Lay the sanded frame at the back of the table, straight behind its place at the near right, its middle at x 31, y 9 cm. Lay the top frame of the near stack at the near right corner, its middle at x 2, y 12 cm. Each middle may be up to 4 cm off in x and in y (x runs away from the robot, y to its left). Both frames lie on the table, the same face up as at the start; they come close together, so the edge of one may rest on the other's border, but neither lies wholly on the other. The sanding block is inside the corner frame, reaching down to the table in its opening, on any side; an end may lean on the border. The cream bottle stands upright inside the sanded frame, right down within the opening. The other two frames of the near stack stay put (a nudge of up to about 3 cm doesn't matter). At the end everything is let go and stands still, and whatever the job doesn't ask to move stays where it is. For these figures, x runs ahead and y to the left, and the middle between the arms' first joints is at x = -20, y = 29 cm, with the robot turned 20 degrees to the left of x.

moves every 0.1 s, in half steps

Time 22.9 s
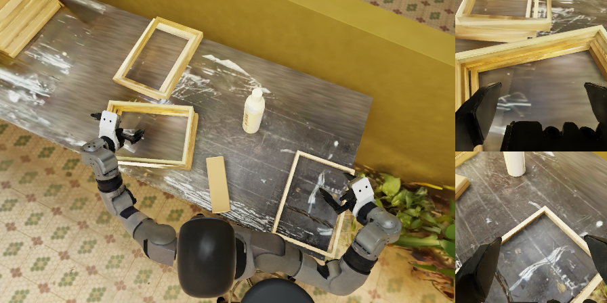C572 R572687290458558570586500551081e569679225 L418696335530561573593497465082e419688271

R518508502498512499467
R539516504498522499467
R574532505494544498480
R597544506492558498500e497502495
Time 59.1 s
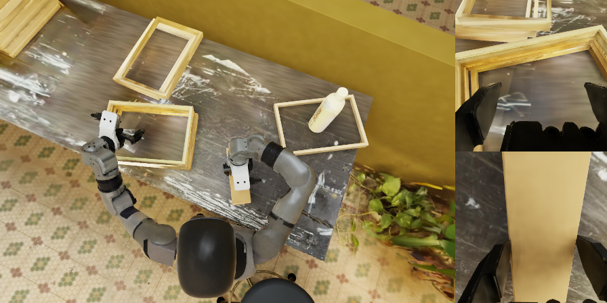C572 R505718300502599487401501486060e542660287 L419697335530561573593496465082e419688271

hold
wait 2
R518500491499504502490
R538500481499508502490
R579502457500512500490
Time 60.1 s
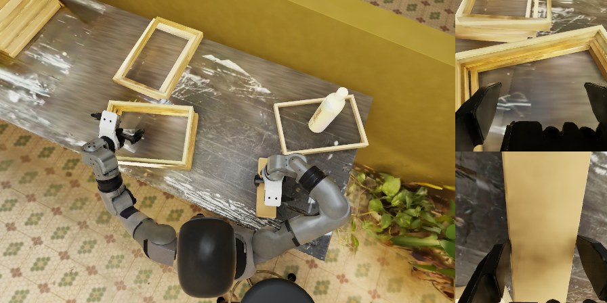C572 R532716288498599490400499506060e562659266 L419697335530561573593496465082e419688271

R605512431494510498490
R586518442494506498490
R578524450494508500490
R554536465494504500490
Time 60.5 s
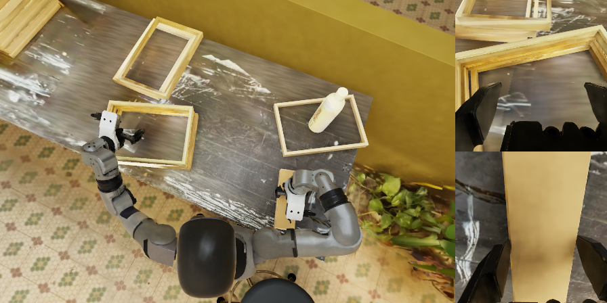C572 R547718279497599490401498513060e567660252 L419697335530561573593496465082e419688271

R535544476494502498490
R517544487
R509542490
R505534491
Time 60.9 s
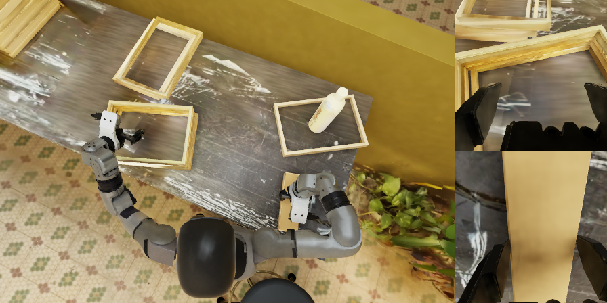C572 R550724279497599490401499513060e567661251 L419697335530561573593496465082e419688271

R503528490
R501518490
R504514489
R504514487494502498521
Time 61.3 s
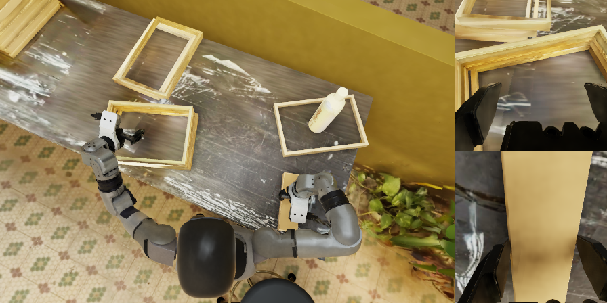C572 R550726279497599490401498513062e567661252 L419697335530561573593496465082e419688271

R504512487494502498521
R502510486494500498517
R501508485492498499500
R502508486492500499500
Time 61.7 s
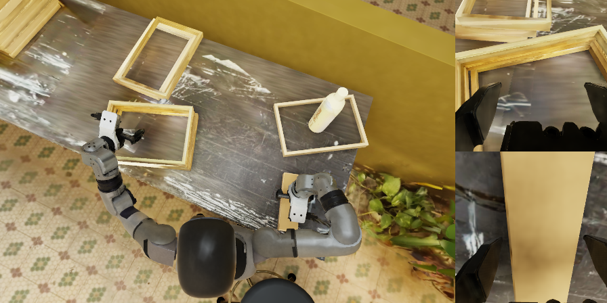C572 R550726279498600491401499513080e567661252 L419697335530561573593496465082e419688271

R502508486494500500500
R501508485494500500500
R502508486494500500500
R502508486494500500500
R502508486494500500500
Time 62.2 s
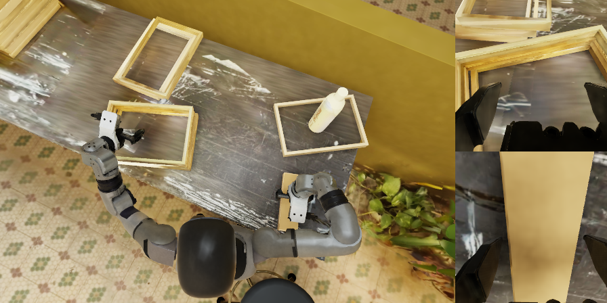C572 R550726279497600491401499513080e567661252 L419697335530561573593496465082e419688271

R502508486494500500500
R502508486494500500500
R502508486494500498500
R504508487492500498500
R504508487492500498500
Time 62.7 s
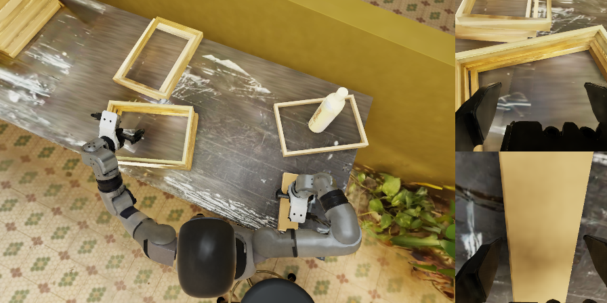C572 R550726279497600491401498513080e567661252 L419697335530561573593496465082e419688271

R502508486494500500500
R501508485494500500500
R502508486494500500500
R503486484494500500500 L482504496500496500467
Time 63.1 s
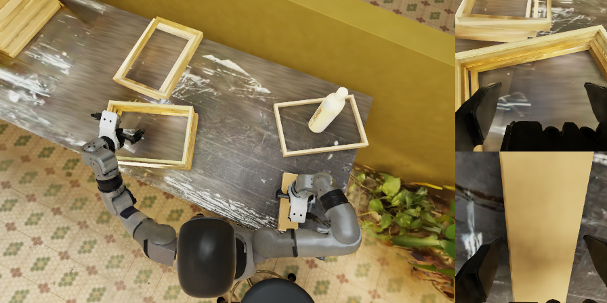C572 R550726279497599490401499512080e567661252 L418697335530561573593496465076e419689271

R503462484494500500500 L465508493502490501467
R509442490493520502500 L425516486502480501480
R518434495491540503500 L392518482506474502500
R528452503489562507500 L378520479506470502500
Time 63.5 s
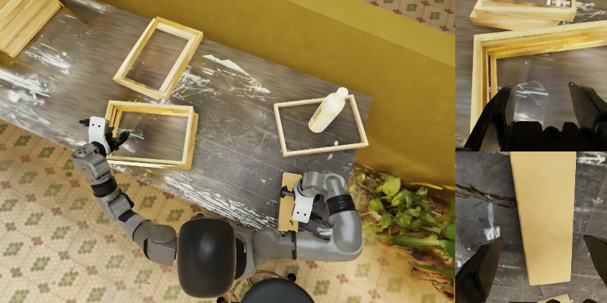C572 R552716279496599489404499527080e567660248 L406701332522561576597496475050e417690268

R532470511488576511500 L382518480506470502500
R539482515488584511500 L403514483505476504500
R542488514488588511500 L421512485503480503500
R542488514490588511500 L443510488503486503500
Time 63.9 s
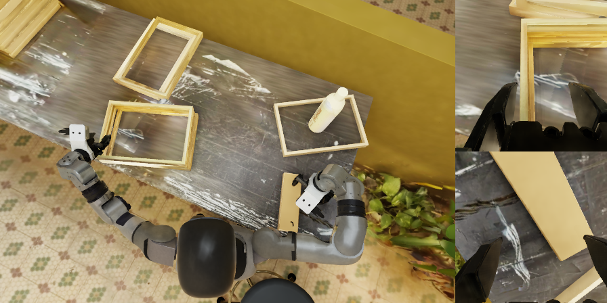C572 R558711283484598491427495568080e568661246 L391704329511559580599497488050e415689265

R542490514490588511500 L457506490501488503500
R544490514490588511500 L474500496501494504500
R544490514490588511500 L484498497
R546490515492588512500 L492496498
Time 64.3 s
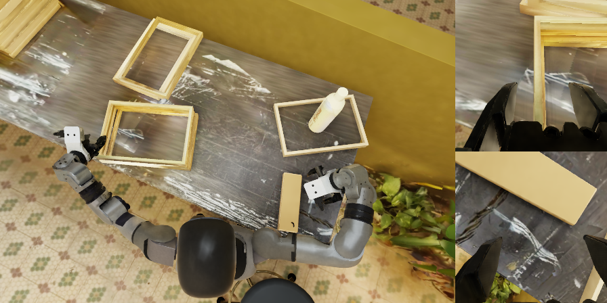C572 R565708287475597499471493595080e568661245 L387704329509558581600497491050e415689265

R546490513492588512500 L493498496
R546490515494588513500 L494498498
R548490516496588513500e495486496 L494496498
R549488518498588514500e496486501 L494496498
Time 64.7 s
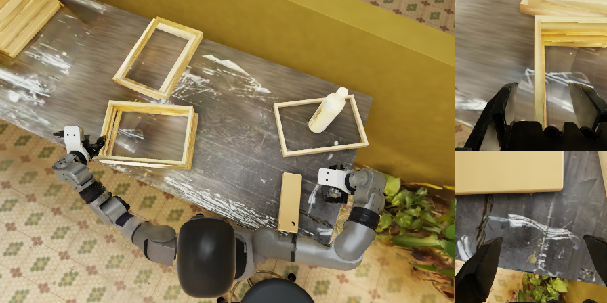C572 R574707289470595509524498597080e567660244 L387705329509558581600497491050e415689265

R550482527502588513500 L494496498
R548472539511586512500 L494496498
R555482526506586513500 L495496496
R561486520506588513500 L495498496
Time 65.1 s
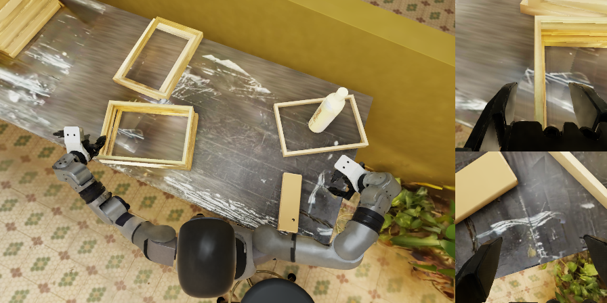C572 R581703295472592527564497577080e567659244 L387705329509558581600497491050e415689265

R567488520506588513500 L495496496
R572490519510586514500 L494496498
R579490517511586512500 L494496498
R582490514513582511500 L494496498
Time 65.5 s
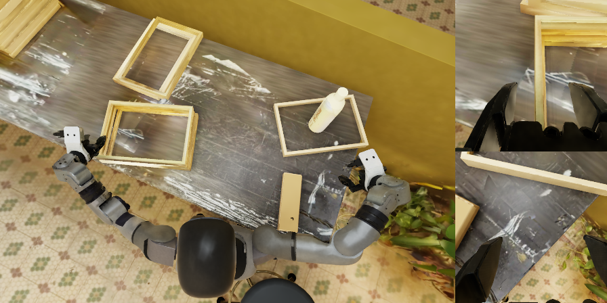C572 R593700300483587546593499536080e567660247 L387705329509558581600497491050e415689265

R580492512514576509500 L494496498
R566496505511558506500 L494496498
R553498498508544502500 L495496496
R531502495502524501500 L495496496
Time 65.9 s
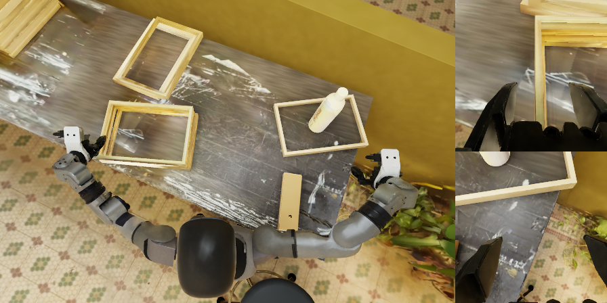C572 R604697303499582557600501501080e567661251 L387705329509558581600497491050e415689265

R517506493498512499500 L497496497
R509508492496504499500 L497496497
R507510492 L496498499
R505510491494502498500 L494498498
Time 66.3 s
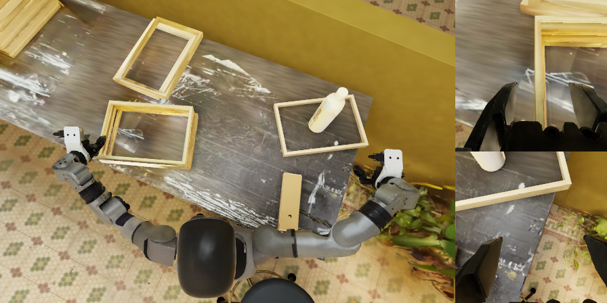C572 R605697304501581559600502496080e567661251 L387704329508558581600498491050e415689265

R505510491494502498500 L494498498
R505512491492502498500 L494498498
R506510489494502498500 L496496499
R506510489494502498500 L496496499
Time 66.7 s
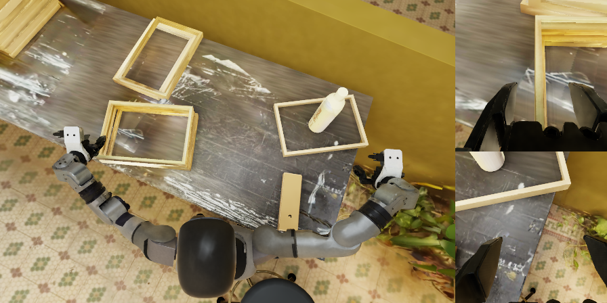C572 R605697304501581559600502496080e567661251 L387705329509558581600497491050e415689265

R505510491494500498500 L497496497
R505510491494502498500 L497496497
R505510491494502498500 L496496499
R505510491494502498500 L494498498
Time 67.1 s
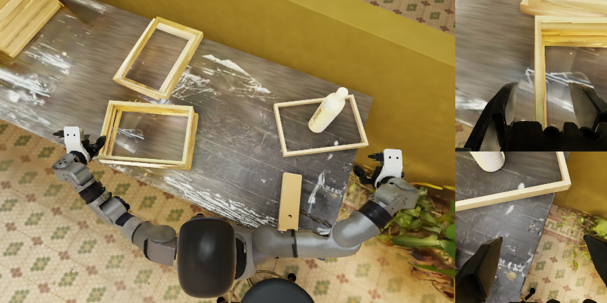C572 R605697304501581559600501496080e567661251 L387704329508558581600498491050e415689265

R506510489494502500500 L494498498
R506510489494502500500 L495516496
R506510489494502498500 L494534494
R506510489492502498500 L496544494
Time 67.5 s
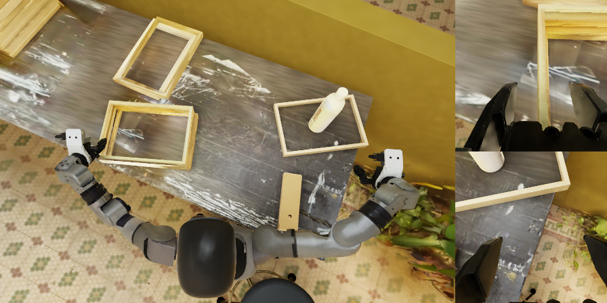C572 R605697304501581559600502496080e567661251 L386709327507560580600498493050e415691264

R503512490492500498500 L500544500
R506512489494502498500 L499532502504500501479
R505510491494502498500 L499518502504500501479
R505510491494502498500 L499504502504502501460
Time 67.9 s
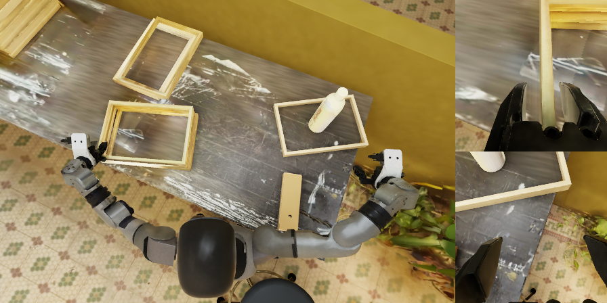C572 R605697304501581559600502496080e567661251 L386716327507560580600498493023e416695263

R506510489492502498500 L501500503502502501470
R506510489492502498500 L501498503502502501485
R506510489492502498500 L502498501500500500491
R505512491494500498500 L502498501500500500491
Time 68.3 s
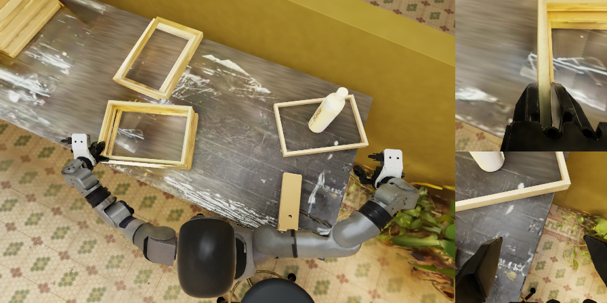C572 R605697303501581559600501496080e567661251 L386716327507559580600499493010e416695263

R505512491494500498500 L502498501500500500491
R505510491494500498500 L502480501
R506512489494502500500 L502462501
R506512489492502499500 L500444500
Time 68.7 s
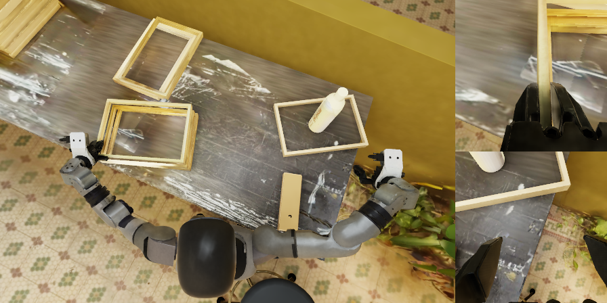C572 R605696304501581559600501496080e567661251 L386712328507559581600498493010e416694263

R506512489492502498500 L500436500
R506512489492502498500 L501450498
R506512489494502498500 L499466496
R506512489494502498500 L499484496
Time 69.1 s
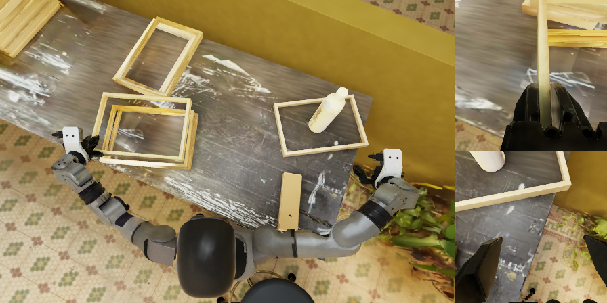C572 R605697304501581559600502497080e567661251 L386704328508558581600498492010e415689265

R506512489494502498500 L497492497
R506512487492502498500 L497496497
R506512487492502498500 L497496497
R506512487492502499500 L499494497
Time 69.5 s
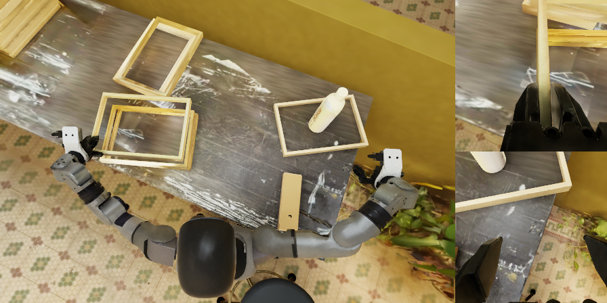C572 R605697304501580559600502497080e567661251 L386704328508559581600497492010e415688265

R506512487492502499500 L499494497
R509510486492504498500 L499494497
R508512488492502498500 L497496497
R506512489494502498500 L497496497
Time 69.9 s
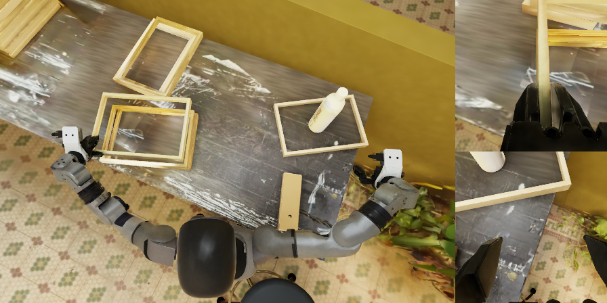C572 R605697304501581559600502496080e567661251 L386704328508559581600497492010e415688265

R508510490494502498500 L497496497
R506510489492502498500 L499494497
R506512487492502498500 L499494497
R506512489492502498500 L497494497
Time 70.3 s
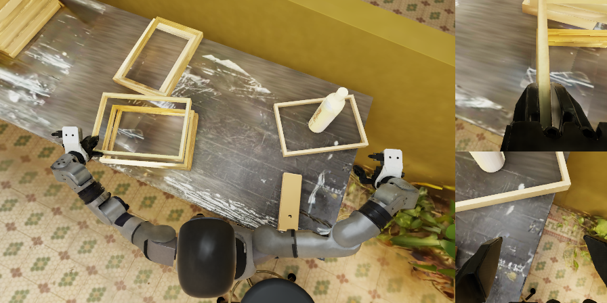C572 R605697304501581559600502496080e567661251 L386703328508559581600497492010e415688265

R506512489494502498500 L496496499
R506510489494502498500 L496496499
R506512489494502500500 L497496497
R506512489492502498500 L499494497
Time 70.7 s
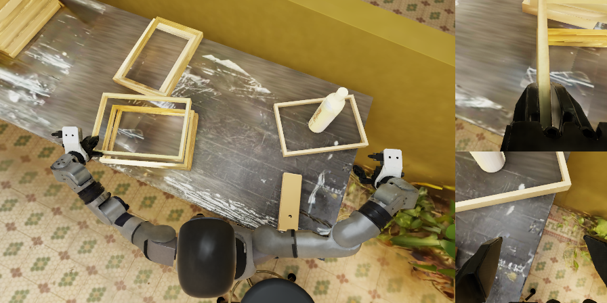C572 R605697304501581559600502496080e567661251 L386704328508559580600497492010e415688265

R508512490492502498500 L499494497
R506512489492502498500 L498494499
R506510487492502498500 L498494499
R506510487494502498500 L496494499
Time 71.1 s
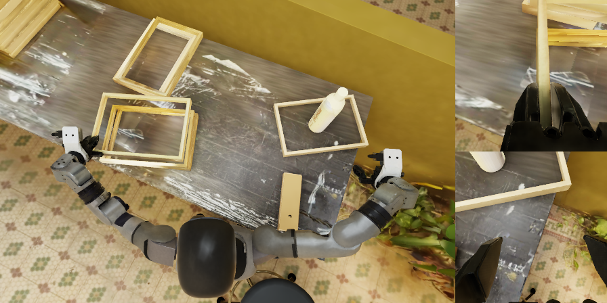C572 R605697304501581559600501496080e567661251 L386704328508559581600497492010e415688265

R506510489494502498500 L520496504501504503491
R506510489494502500500 L543496510501508503491
R506512489494500498500 L590494521501516503491
R508510488494502498500 L621492529502520501491
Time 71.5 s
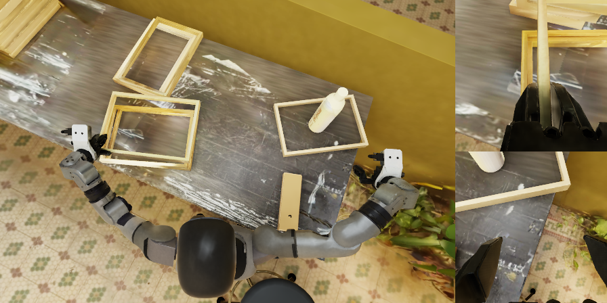C572 R606697304501581559600501496080e567661251 L396704330512559580599498487010e416692266

R506510489492502498500 L645496533501526503491
R506512489492502499500 L649496532501526503491
R506512489492502499500 L654496531501528503491
R506510489494502498500 L655500528501530503491
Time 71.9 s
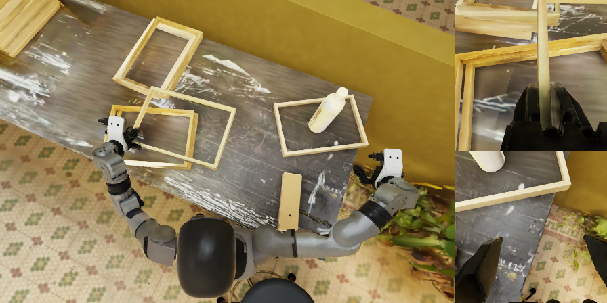C572 R605697304501581559600502496080e567661252 L423704337527558577595497469010e423697272

R506510489494502498500 L653502521501532504491
R506512489494500498500 L655506515499536504491
R505512491494502498500 L652504510501536504491
R506512489494502498500 L654508504501540503491
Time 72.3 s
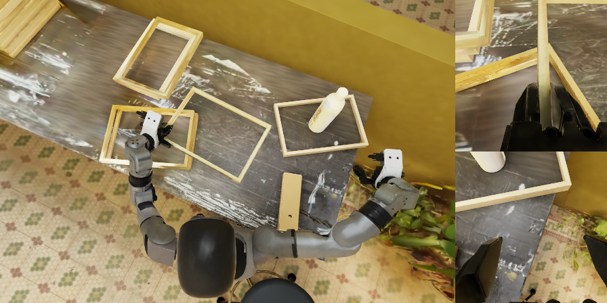C572 R605697304501581559600502497080e567661251 L451705340543558569586497449010e432699279

R506512489492502498500 L657510495501542503491
R506512487492502499500 L657510488501546503491
R506512487492502499500 L657510478501548503491
R508510488492502498500 L653510470503550503491
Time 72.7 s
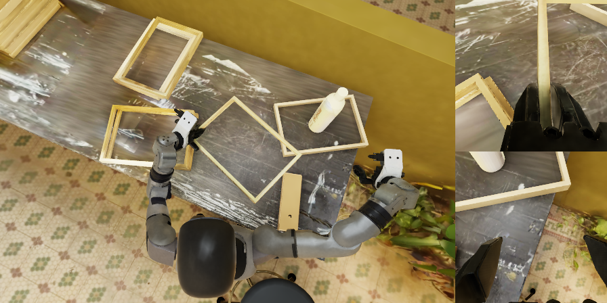C572 R605697304501581559600501496080e567661251 L479708338560558555569497427010e444701284

R506510489492502498500 L655514458501552503491
R506512489494502498500 L653512451503554503491
R505512491494502498500 L652514442502554501491
R505510491494502498500 L651512438502554501491
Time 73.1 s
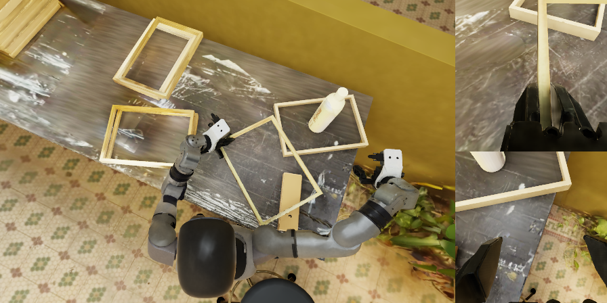C572 R605697304501581559600502496080e567661251 L505710330574559534543498410010e456701285

R506510489492502498500 L645512436502552501491
R506512489492502498500 L638512438502548501491
R506512489492502498500 L625518440502544501491
R505510491494500498500 L614522443502540501491
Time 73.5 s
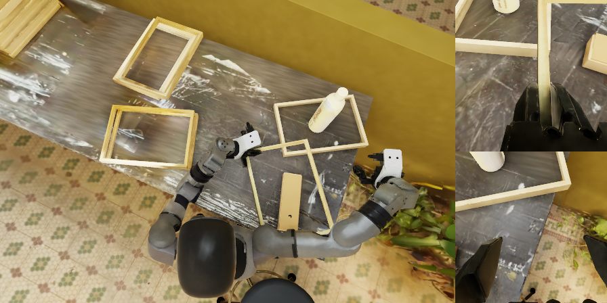C572 R605697304501581559600501496080e567661251 L528713320580559513517498402010e467700284

R506510489494502498500 L581534457502528501491
R506510489494502498500 L559544467503520499491
R506510489494502498500 L531546483503512499491
R506510489494502500500 L519544487501508498491
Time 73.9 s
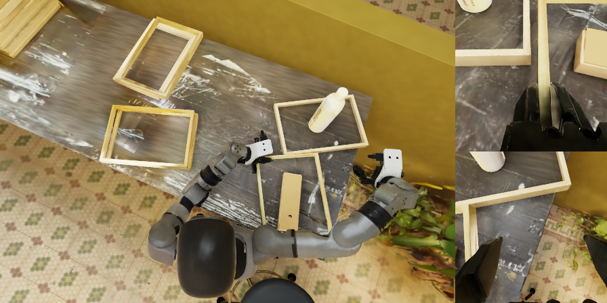C572 R605697304501581559600501496080e567661251 L536722316580559505508498400010e471701282

R506510489494502500500 L511536491
R508510490494502498500 L511532491
R506512489492502498500 L511522491505504497491
R506512489492502498500 L511514491505504497491
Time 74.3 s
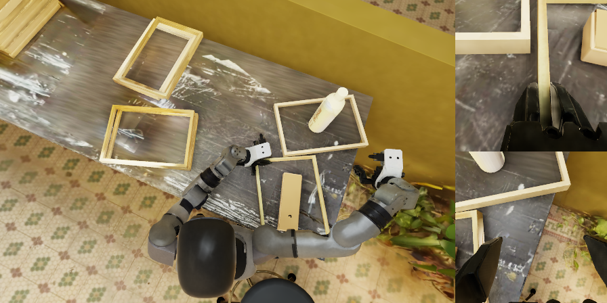C572 R605697304501581559600502496080e567661251 L536728316581559505508497400010e471704280

R506512489492502498500 L514502490503504499491
R506512489494502498500 L511500491
R506512489494502498500 L509500490500504500532
R506510489494500498500 L508498490500504500532
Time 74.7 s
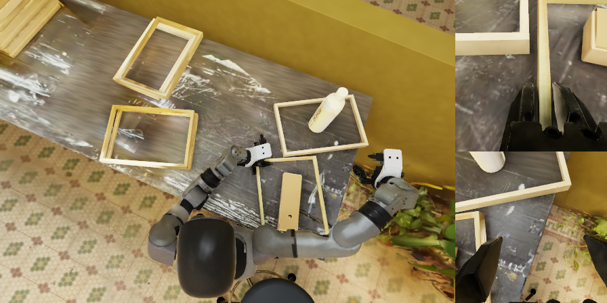C572 R605697304501581559600502496080e567661251 L537729316581559505507498400026e471704280

R506510489492500498500 L509496492501504498524
R506512487492502498500 L509496492503504499505
R508512488492502498500 L509496492
R506512489494502500500 L509494492
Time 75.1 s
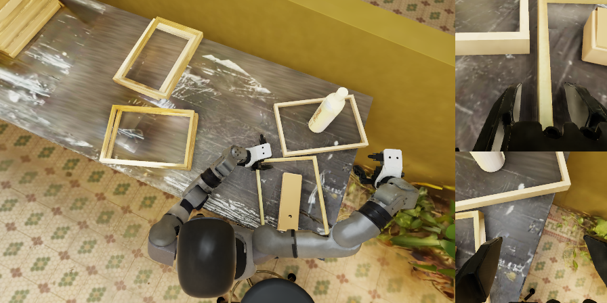C572 R605697304501581559600501496080e567661251 L537729316581559505507498400041e471704280

R506510489494502500500 L509494492
R506512489492502498500 L507494492
R506512489492502498500 L509494492
R506512489492502498500 L509494492
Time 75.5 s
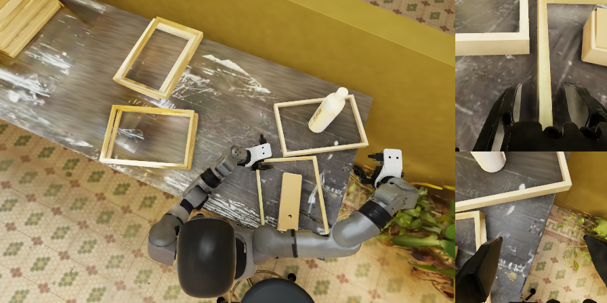C572 R605697304501581559600502497080e567661251 L537729316581558505507498400041e471704280

R506510489492502498500 L507496492
R506510489492502498500 L507496492
R506510489494502498500 L509496492
R506512489494502498500 L509494492
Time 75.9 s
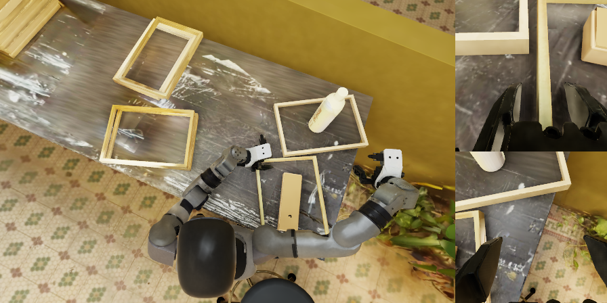C572 R605697304501581559600502496080e567661251 L537729315581558504507498400041e471704280

R505512491494502498500 L509494492
R506510489494502498500 L509494492
R506512487492502498500 L509494492
R506512489492500499500 L509494492
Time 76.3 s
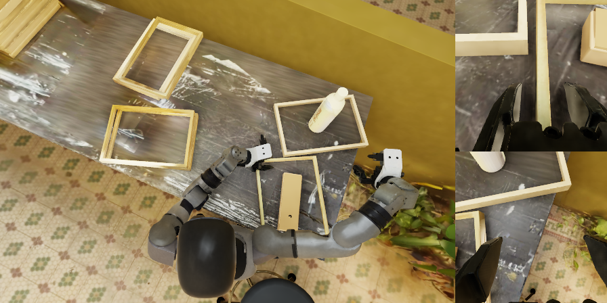C572 R605697304501581559600501496080e567661251 L537729315581558504507498400041e471704280

R506512489492502499500 L506496494
R509510486494502498500 L506496496
R506510487494502498500 L506494496
R506510487494502498500 L506496496
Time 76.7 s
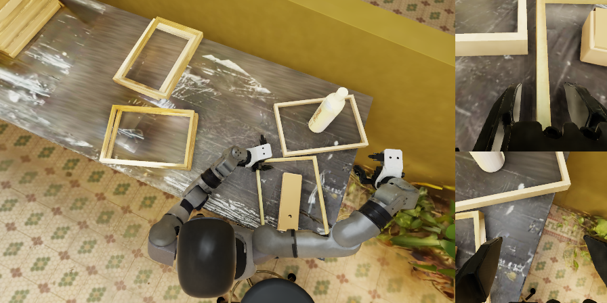C572 R605697304501581559600502496080e567661251 L537729315581558504507498400041e471704280

R506512489492502498500 L506494496
R506512489492502498500 L506494496
R506512489494502498500 L506494496
R506510489494502498500 L506494496
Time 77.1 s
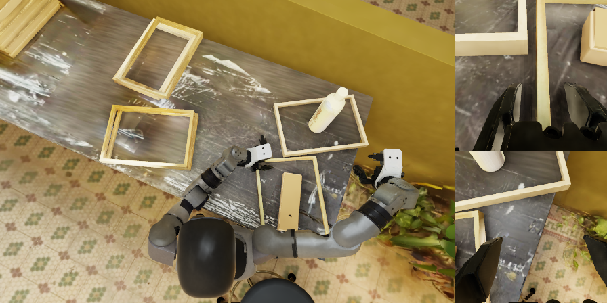C572 R605697304501581559600502496080e567661251 L537729315581558504507498400041e471704280

R506510489494502500500 L506474496
R506512489492502498500 L506454496
R508512490492502498500 L485432501499500496500
R506510489492502498500 L467422506498500493500
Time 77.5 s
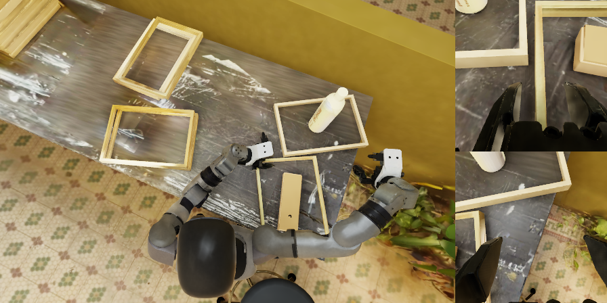C572 R605697304501581559600502496080e567661251 L536721316581558505506500400041e470702282

R506510489494502498500 L425424517499500485500
R506510489494502498500 L395430525499502479500
R506510489494500498500 L377436527498502474540
R506510489494502498500 L377434527500504473540
